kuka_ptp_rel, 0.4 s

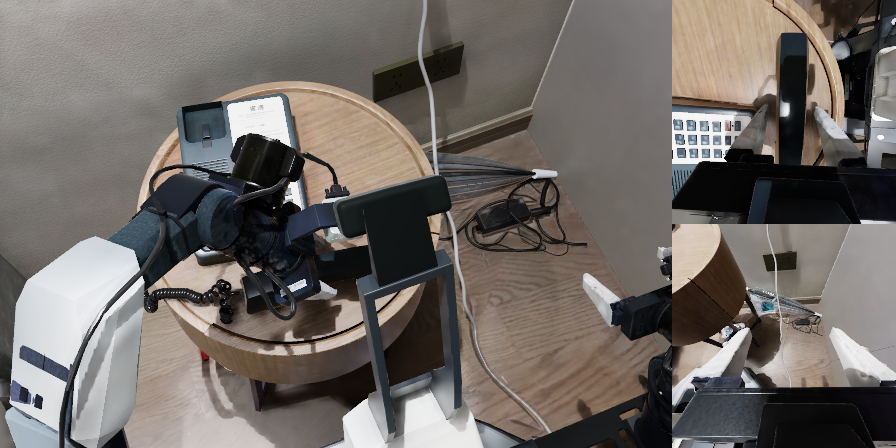R joints 0 5 -1 1 1 2, 140 -329 25, 87 1 -50, -2 -100 -4, 101. L joints -50 102 -94 47 -5 51, 271 29 47, -7 -48 -87, -99 12 1, 58. Camera -44 127 877, 40 -15 -91, -35 -94 0

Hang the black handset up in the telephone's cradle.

L: PTP_REL {A1 0.30, A2 0.15, A3 1.66, A4 -1.64, A5 0.15, A6 0.52}
L: GRIP(24.0)
